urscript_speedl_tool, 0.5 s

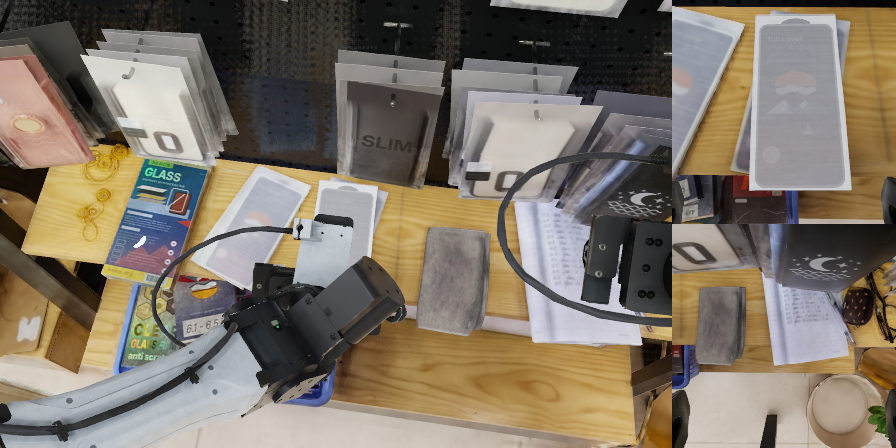R 267 501 189, 6 88 46, 99 -1 -12, 98. L -16 714 245, 6 75 66, 99 1 -11, 98. Camera 802, 0 91 40, 100 0 0

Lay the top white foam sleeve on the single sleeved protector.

speedl(in_tool([0.000, 0.000, 0.000, 0.00, 0.00, 0.00]), a=5) # right
rq_move(0) # right
speedl(in_tool([0.000, 0.001, 0.000, -0.01, 0.00, 0.00]), a=5) # left
rq_move(0) # left
